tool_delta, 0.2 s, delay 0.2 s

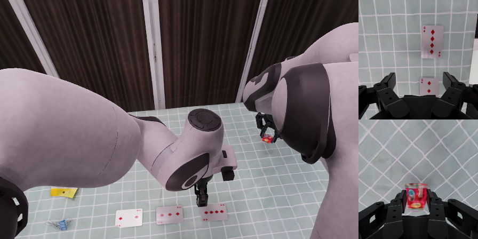R 331 729 553, 0 100 -4, 81 -2 -59, 32. L 52 694 328, 1 100 2, 9 2 -100, 78. Camera 809, -1 75 66, 100 1 0

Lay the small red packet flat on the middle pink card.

R434476488502502515485 L428491497497500499501
